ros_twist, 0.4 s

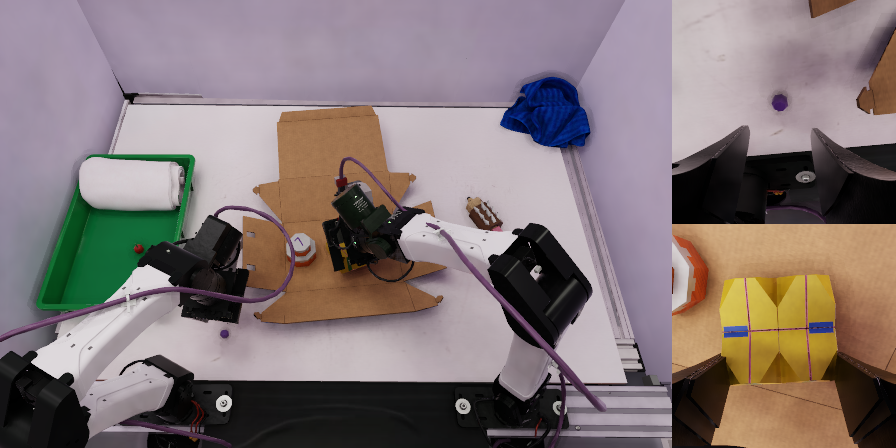R 295 -23 47, 49 26 -83, 37 -93 -7, 80. L 147 233 70, 25 -4 -97, -15 -99 0, 51. Camera -178 9 943, 52 1 -85, 1 -100 0

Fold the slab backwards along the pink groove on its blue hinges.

right_twist: {linear: {x: -0.004, y: 0.015, z: 0.006}, angular: {x: -0.06, y: 0.48, z: -0.51}}
right_gripper: {position: 0.039}
left_twist: {linear: {x: 0.000, y: 0.000, z: 0.000}, angular: {x: 0.00, y: 0.00, z: 0.00}}
left_gripper: {position: 0.050}
